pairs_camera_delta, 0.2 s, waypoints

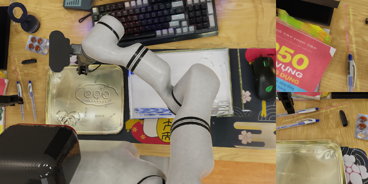R -184 -90 862, -36 8 93, -1 -100 8, 31. L -400 34 893, 16 9 98, 97 -21 -14, 24. Camera 854, -16 -8 -98

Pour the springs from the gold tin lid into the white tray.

R: position x=+0 y=+0 z=-1 rotation rx=+0.1 ry=+0.1 rz=+0.5 grip=-1 | L: position x=+0 y=+0 z=+0 rotation rx=-0.3 ry=+0.3 rz=-0.1 grip=-1
